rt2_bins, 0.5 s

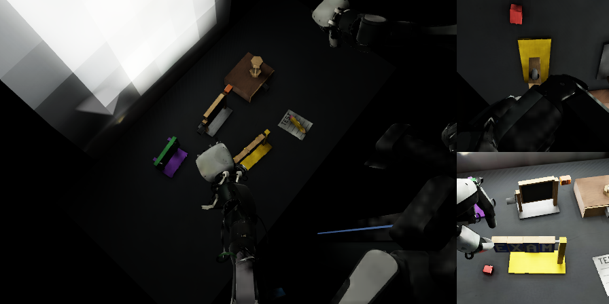R 410 -369 191, 9 18 -98, 89 -46 0, 30, tips -48 -100 66, -48 -44 71, -30 -74 2, -42 -74 -12, -52 -71 -29. L 379 137 152, -8 -56 -82, 99 -15 0, 29, tips 10 -97 78, 11 -42 79, 18 -73 14, 36 -72 6, 55 -70 -2. Camera 239 317 1011, 19 -21 -96, -76 -65 0

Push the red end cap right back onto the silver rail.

0 128 128 128 128 128 128 160 128 128 128 128 128 128 128 128 128 128 128 128 128 128 128 129 166 97 135 124 114 159 128 127 128 128 128 128 128 128 128 128 128 128 128 128 128
